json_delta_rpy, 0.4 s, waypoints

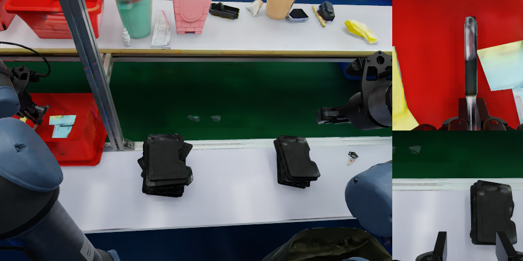R 373 -363 439, 51 0 -86, 2 -100 1, 42. L 587 484 159, 13 -2 -99, -14 -99 0, 9. Camera 1 4 904, 59 -8 -81, -5 -100 6

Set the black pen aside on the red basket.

{"left": {"position": {"x": 0.0, "y": 3.7, "z": 1.3}, "rotation": {"roll": 0.0, "pitch": -0.3, "yaw": 6.3}, "grip": 0.00}}
